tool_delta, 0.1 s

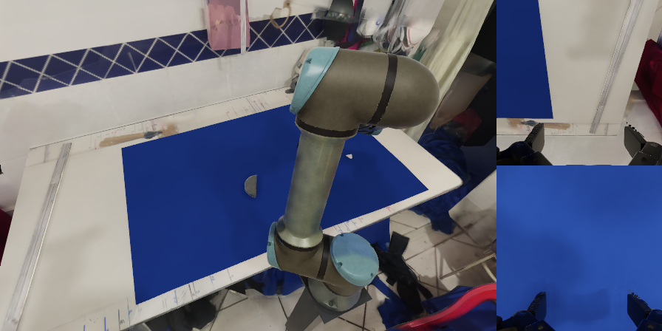R 262 777 756, 0 100 -1, -87 0 -49, 88. L -549 376 308, -20 86 47, -92 0 -38, 87. Camera 821, -1 75 66, 100 1 0

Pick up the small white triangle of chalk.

R524434506500500486500
